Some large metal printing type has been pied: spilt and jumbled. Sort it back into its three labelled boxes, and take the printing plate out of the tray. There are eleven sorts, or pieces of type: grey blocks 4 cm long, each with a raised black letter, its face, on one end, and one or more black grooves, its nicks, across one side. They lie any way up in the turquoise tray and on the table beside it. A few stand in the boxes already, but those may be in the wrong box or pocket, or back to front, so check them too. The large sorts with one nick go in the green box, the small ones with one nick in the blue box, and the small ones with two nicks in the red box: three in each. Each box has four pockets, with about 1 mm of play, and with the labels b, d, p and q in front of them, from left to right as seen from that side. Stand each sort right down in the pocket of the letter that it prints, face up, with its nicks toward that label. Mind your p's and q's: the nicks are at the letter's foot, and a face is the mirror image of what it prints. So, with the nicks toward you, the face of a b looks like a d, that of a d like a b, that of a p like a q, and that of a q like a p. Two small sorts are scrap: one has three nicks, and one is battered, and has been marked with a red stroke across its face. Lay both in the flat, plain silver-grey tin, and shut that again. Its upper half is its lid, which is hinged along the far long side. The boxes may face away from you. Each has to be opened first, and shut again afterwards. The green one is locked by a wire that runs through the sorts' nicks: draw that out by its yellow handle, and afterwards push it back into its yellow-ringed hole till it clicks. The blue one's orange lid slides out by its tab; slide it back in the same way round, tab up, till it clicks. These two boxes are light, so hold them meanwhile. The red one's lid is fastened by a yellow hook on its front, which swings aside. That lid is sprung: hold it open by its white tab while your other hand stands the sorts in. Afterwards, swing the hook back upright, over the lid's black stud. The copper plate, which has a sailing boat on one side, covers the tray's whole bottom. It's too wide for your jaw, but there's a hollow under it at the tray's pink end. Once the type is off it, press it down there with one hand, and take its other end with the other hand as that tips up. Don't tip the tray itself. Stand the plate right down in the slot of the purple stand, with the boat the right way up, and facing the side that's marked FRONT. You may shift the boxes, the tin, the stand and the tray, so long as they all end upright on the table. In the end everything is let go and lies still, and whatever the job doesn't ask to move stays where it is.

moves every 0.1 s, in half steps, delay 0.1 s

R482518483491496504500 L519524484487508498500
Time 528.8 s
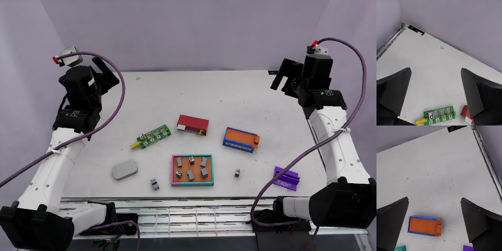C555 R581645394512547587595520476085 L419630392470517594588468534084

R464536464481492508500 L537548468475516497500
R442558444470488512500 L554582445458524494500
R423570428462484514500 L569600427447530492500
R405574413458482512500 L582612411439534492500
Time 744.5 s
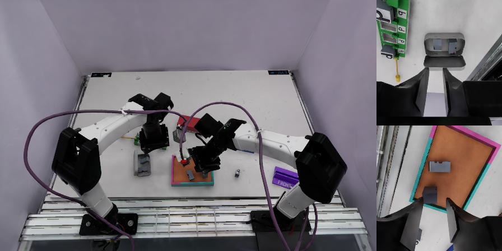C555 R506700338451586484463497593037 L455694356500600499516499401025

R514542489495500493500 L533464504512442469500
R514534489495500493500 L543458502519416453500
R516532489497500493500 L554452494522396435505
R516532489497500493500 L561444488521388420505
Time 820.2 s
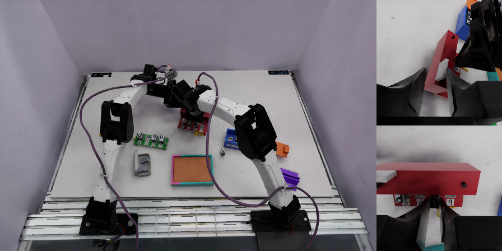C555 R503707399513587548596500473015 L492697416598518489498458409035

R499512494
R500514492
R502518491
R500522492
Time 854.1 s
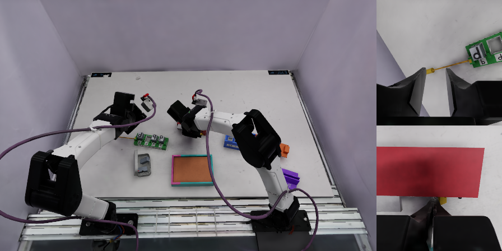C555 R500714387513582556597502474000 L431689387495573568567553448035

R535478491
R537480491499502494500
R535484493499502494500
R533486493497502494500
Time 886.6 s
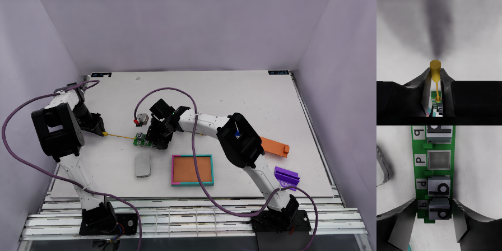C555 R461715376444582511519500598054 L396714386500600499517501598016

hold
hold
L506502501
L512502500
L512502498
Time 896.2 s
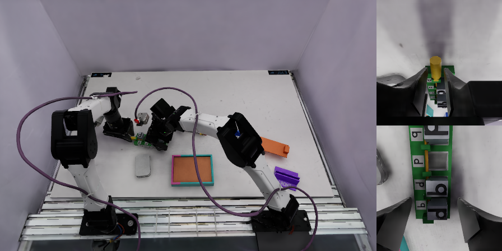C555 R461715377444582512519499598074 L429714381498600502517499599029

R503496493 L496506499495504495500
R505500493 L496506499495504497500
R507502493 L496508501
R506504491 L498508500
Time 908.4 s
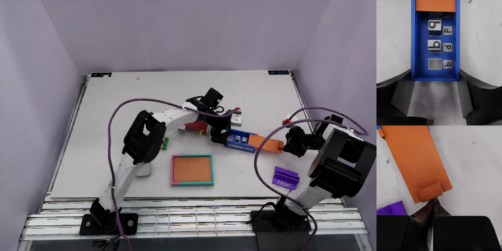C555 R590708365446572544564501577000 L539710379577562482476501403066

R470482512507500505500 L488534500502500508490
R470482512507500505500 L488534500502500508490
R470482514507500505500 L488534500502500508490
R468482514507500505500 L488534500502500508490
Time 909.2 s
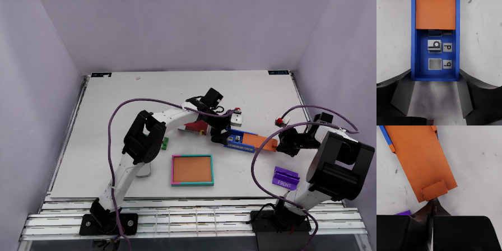C555 R584709365446573541564504577000 L539710379577562482476501403066

R486476523512502500500 L488534500502500508490
R488478523513500502500 L488534500502500508490
R494478520512502500500 L488534500502500508490
R500478518514502499500 L488532500502500508490
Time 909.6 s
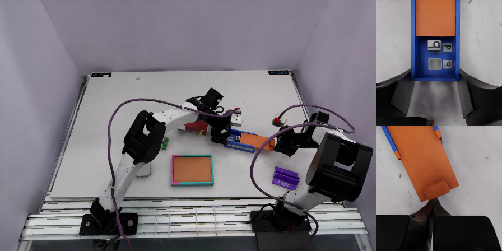C555 R582709365445573541564505577000 L539710379577562482476501403066

R500478518514500499500 L488534500502500508490
R500478520514500499500 L488534500502500508490
R500480518512500500500 L488534500502500508490
R500480518512500500500 L488534500502500508490
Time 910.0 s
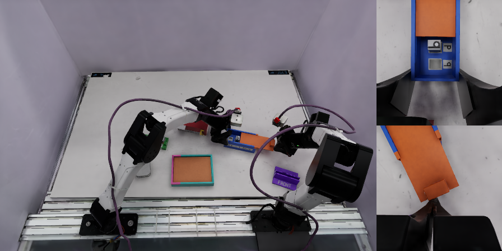C555 R582708365446573542564504576000 L539710379577562482476501403066

R499484516510500500500 L488534500502500508490
R498488513506500501500 L488534500502500508490
R497494507 L488534500502500508490
R496498503 L488534500502500508490
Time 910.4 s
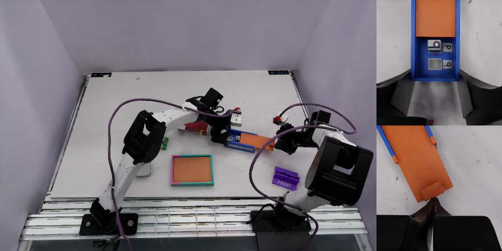C555 R582706367447572545565500576000 L539710379577562482476501403066

R496498503 L488534500502500508490
R496498503 L488534500502500508490
R496498503 L488534500502500508490
R496498503 L488534500502500508490
R496498503 L488534500502500508490
R496498503 L488534500502500508490
R496498503 L488534500502500508490
L488534500502500508490
L488534500502500508490
R491498508502502502500 L488534500502500508490
R484496513502504502500 L488534500502500508490
R467496517 L488534500502500508490
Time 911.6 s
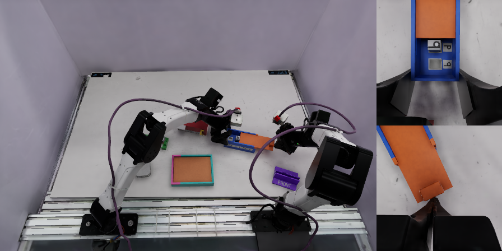C555 R581706368446571545565500576000 L539710379577561482476501403066

R462500514 L488534500502500508490
R474504505498506498500 L488532500502500508490
R480508502497508496500 L488534500502500508490
R488512500497510494500 L488534500502500508490
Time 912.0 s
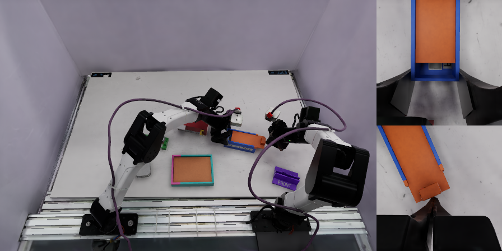C555 R573704371443569545563501578000 L539710379577561482476501403066

R487514498497508493500 L488534500502500508490
R490512500497508493500 L488534500502500508490
R500512500496508491500 L488534500502500508490
R504514499496510491500 L488534500502500508490
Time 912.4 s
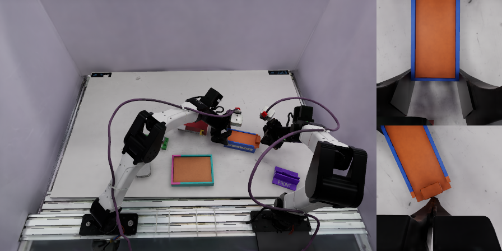C555 R569704372442568545563502578000 L539710379577561482476501403066

R500512498498506492500 L488534500502500508490
R494512499498504492500 L488534500502500508490
R489512496 L490534500502500508490
R487512496 L489534498502500508490
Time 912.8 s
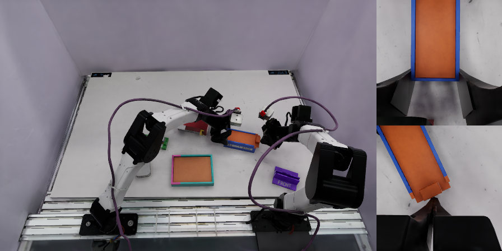C555 R568705372445570546565501576000 L539710380577561482477500403066

R489510494 L489534498502500508490
R490510492 L491534496502502508490
R490510490 L493532495502502508490
R490510490 L493534493502502508490
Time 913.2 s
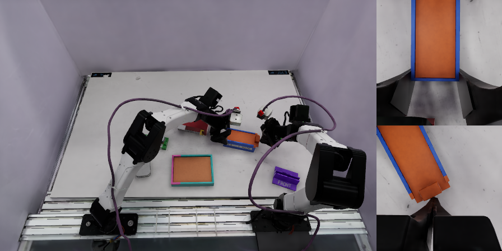C555 R568705373447571547565499576000 L538710380577561482477500403066

R490510490 L493532495502502508490
R490510490 L493534493502502508490
R490510490 L493534495502502508490
R490510490 L493534493502502508490
R504510491498496500500 L498510498501500504490
R518510490498494500500 L500488502502500502490
R523512483496492503500 L500486502
R526514477491492504500 L500484502500500500490
R524494469489494504500 L500484502
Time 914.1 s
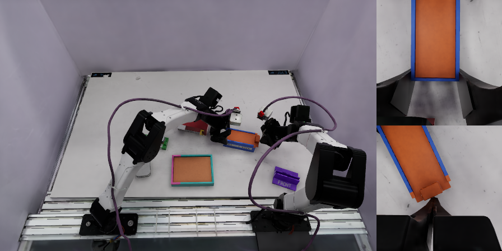C555 R568705372444570545563500578000 L538710380577561482477500403066

R526472464488498500500 L500484502
R529434470489508504514 L500484502500500500519
R530404476489516508505 L500484502500500500519
R495410464479522527508 L500484502500500500518
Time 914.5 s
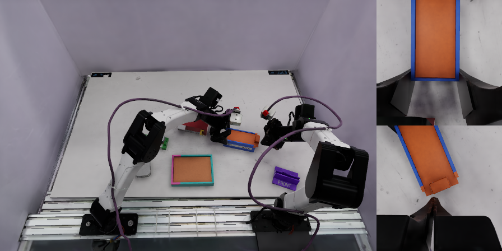C555 R568700369439568541561508579005 L538710380577562482477500403074

R457434445466528543500 L500486502
R415480419441530561511 L497494496
R393508411422534570508 L495500493498502502500
R372532407404530574513 L486486491497502505500
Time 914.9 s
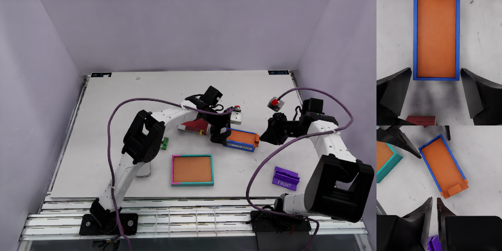C555 R561687364429558540564529571011 L538709380577562482477500403084

R367538414396526573509 L475472489495502507500
R367534424396520563506 L464434501499498506500
R368530432397514557500 L455400509507494507500
R381542436406506539500 L425398492509488517500
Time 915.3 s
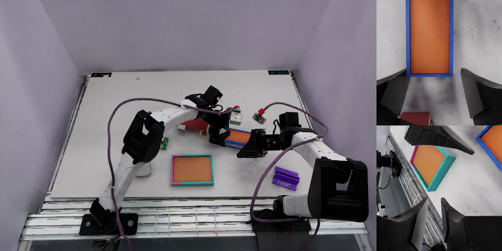C555 R538692348412544518547578541022 L536708378573565480477495403084

R395550441416502527500 L397402473511482526500
R430552465441504512500 L377434432509482537500
R457550486464508503500 L364476400505480548500
R484532513485512497500 L353516392503478556480
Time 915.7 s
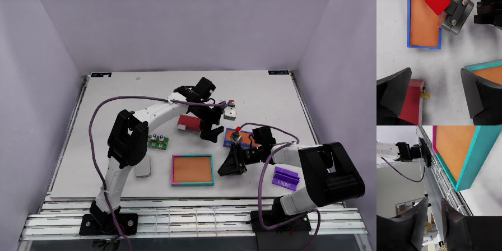C555 R521699334406533495533594505022 L522695374567573488485498401084

R496522523499512496500 L345534394504474560480
R504518522503512493500 L349536395505474558465
R507518517503510493500 L351530397509474555479
R509522513502510491500 L376522408511480545465
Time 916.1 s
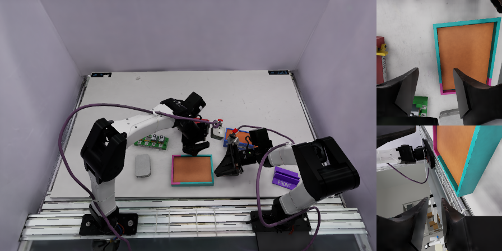C555 R519700335405531495531595501022 L501698357545589494494496400052

R510524510502510491500 L398522418511486537479
R510524508500510492500 L428532445507490525461
R508522509500508492500 L448544463502492520475
R506516511500506492500 L468536484500492512484
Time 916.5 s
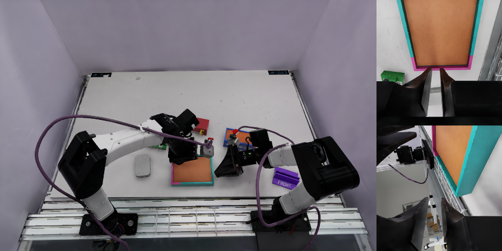C555 R519701335405532496532595500022 L487701345529596499499500400008

R504508511503506493500 L484526493501494506500
R503504507 L493516497
R503500506 L495514495
L493514493
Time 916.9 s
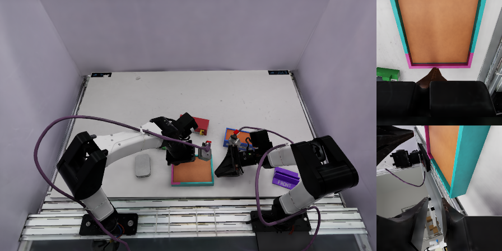C555 R520703336406535498535594499022 L485703345527596500501500400000

R500496500 L492514491
R500494498 L493510493
R500494498 L497504496
R500494498
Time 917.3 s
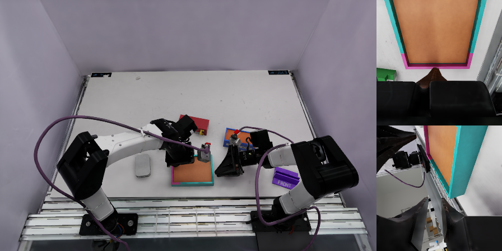C555 R520703336407535499535593499022 L484705344525597500502500400000

R500496498
L502496500
L500496500
L500496500
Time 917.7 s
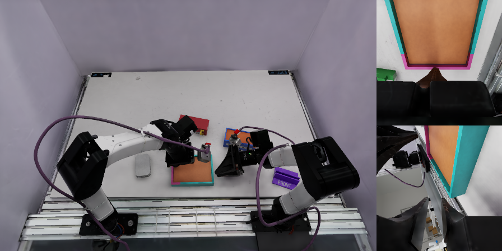C555 R520703336407535499535594500022 L484705344525597501502500400000

hold
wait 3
R493500503 L505512503502500500500
R485500507503500504500 L511522506504500497500
R480504504500500502500 L511538504
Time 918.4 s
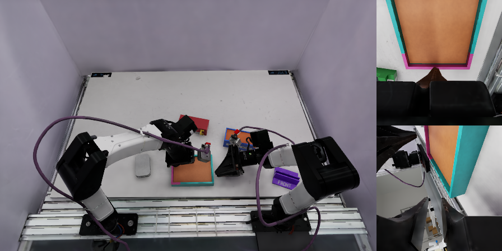C555 R520703336406535499535594500022 L484705344526597501502501400000

R480508500 L508550500500500500500
R485512495 L506550501
R491516494493500497500 L507546503
R495516497493502497500 L505544503
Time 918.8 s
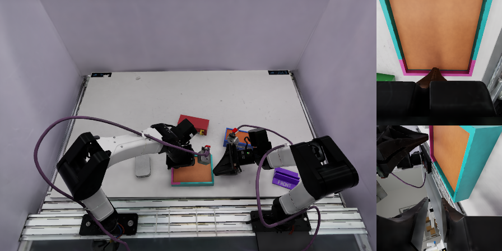C555 R518702337406533499533594503022 L485709344527596502502502400000

R495516497493502497500 L502542500
R496514501 L500538498495500505500
R494512503498504498500 L497536496495500505500
R490512502 L500532498495500505500
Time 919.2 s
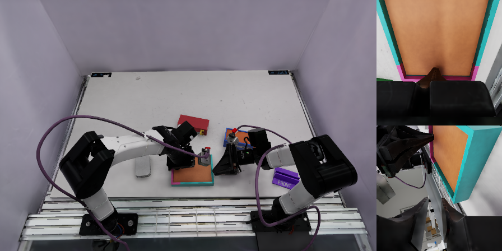C555 R518702337406533499533594502022 L485712344528596503502502400000

R484510503 L500526498495500505500
R480514500 L500526498495500505500
R478516500 L500526498495500505500
R482514501 L500524498
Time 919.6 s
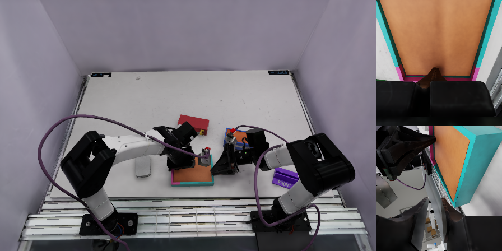C555 R515703337406533499533594502022 L485713344527596502502502400000

R484514501 L500522498
R484512501 L500520498
R484516499 L500512498
R485522495495502495500 L500510498
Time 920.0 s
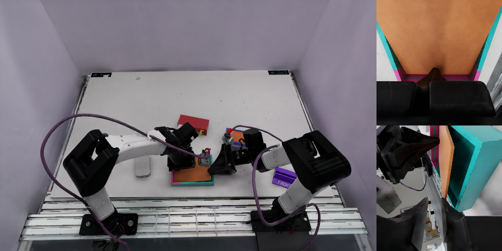C555 R513703337405532499532595502022 L485714344526596501502501400000

R486524492495502495500 L500510498
R491522494495502495500 L500510498
R495522495497504494500 L500510498
R500520498497504493500 L500512498
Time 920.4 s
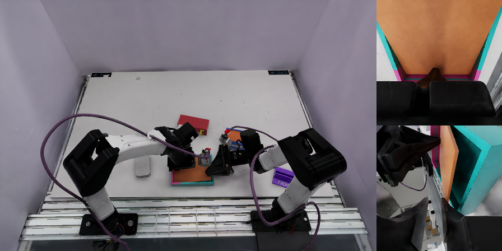C555 R511703337405532498532595502022 L485714344526596501502501400000

R502520498497504493500 L500512498
R502520498495504493500 L500512498
R502520498497504493478 L500512498
R502520498497504493478 L500510498
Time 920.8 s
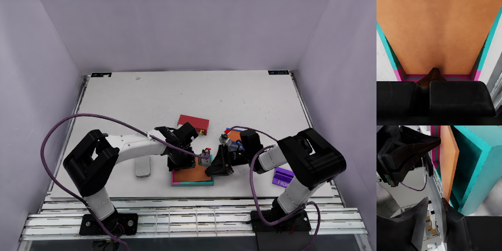C555 R511704337405532498532595502018 L485714344526596501502501400000

R501516496497502494487 L500510498
R501510496 L500508498
R501508496 L499508496
R503506495 L499508496
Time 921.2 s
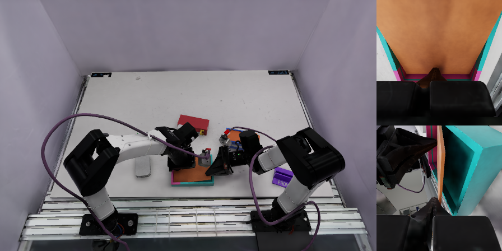C555 R510705337406534499534594502000 L485715344526597501502501400000

R503506495 L500508498
R503506495 L500510498
R503506495 L500508498
R503506495 L499508496
R503504495494502499500 L500510498
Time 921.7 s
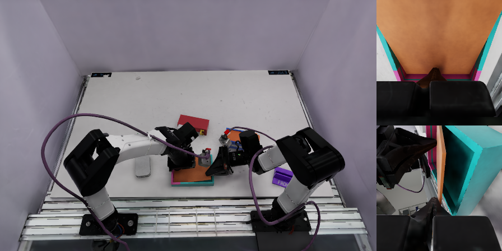C555 R510705337406534499534594503000 L485715344526597501502501400000

R501504496494502499500 L499510496
R501504496494502499500 L500510498
R501504496494502499500 L500510498
R501504496494500499500 L500510498
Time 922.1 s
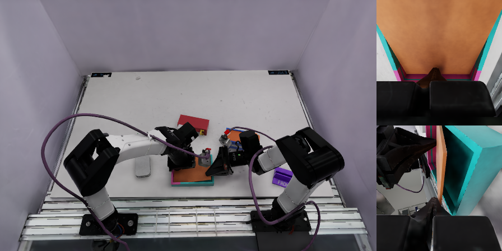C555 R510705337406533499533594503000 L485715344526597501502501400000

R501502496493500497500 L500510498
R501502496493500497500 L500510498
R501502496493502497500 L499510496
R512494498496500499514 L500510498
R522484498498498500505 L500510498
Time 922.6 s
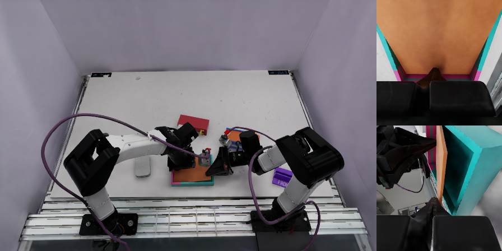C555 R510705337406533500533594504000 L485715344526597501502501400000

R529486494496498499506 L500510498
R531486494 L500512498
R528486497496498501505 L499510496
R524486497496498501505 L500510498
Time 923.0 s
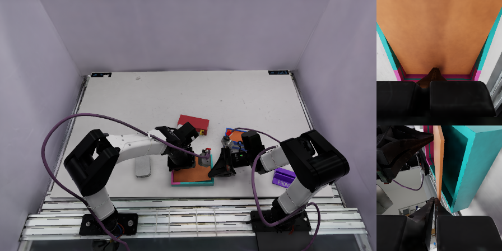C555 R513706335407535498535594501002 L485714344526597501502501400000

R521484504503498504522 L500512498
R520482510507500505522 L500512498
R520482517511502504516 L499512496
R512478520513500506500 L499508496
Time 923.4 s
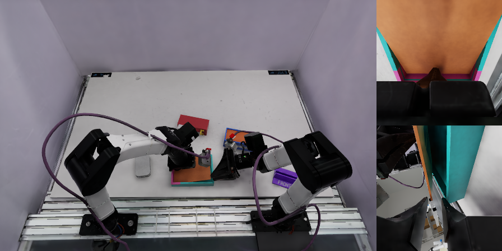C555 R517707334407537497538592494024 L485715344525597501502500400000

R504472520516498509500 L499506496
R500470520518496511500 L499506496
R498466523520498510500 L499506496
R496466523520498510500 L499506496
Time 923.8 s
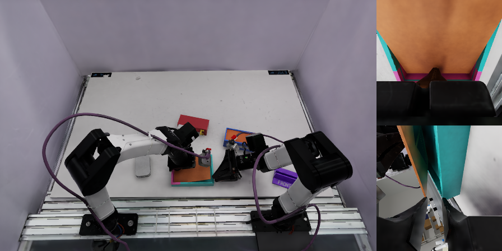C555 R518708333408539496539592491024 L485715344525597501502500400000

R497466525520498510500 L499506496
R496468523518498511500 L499506496
R496474519514496509500 L499506496
R494480513510496508500 L497506496
